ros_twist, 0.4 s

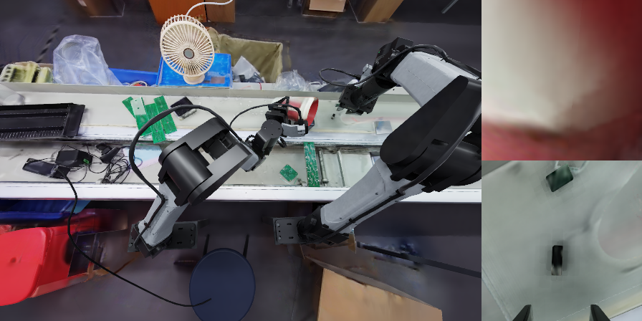R 416 -418 76, 23 -12 -97, -48 -88 0, 32. L 408 -196 96, 83 -56 -2, -27 -37 -89, 73. Camera 63 -1 559, 31 -4 -95, -4 -100 3

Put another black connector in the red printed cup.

right_twist: {linear: {x: 0.026, y: -0.012, z: -0.072}, angular: {x: -0.01, y: 0.00, z: -0.11}}
right_gripper: {position: 0.033}
left_twist: {linear: {x: 0.000, y: 0.000, z: 0.000}, angular: {x: 0.00, y: 0.00, z: 0.00}}
left_gripper: {position: 0.061}
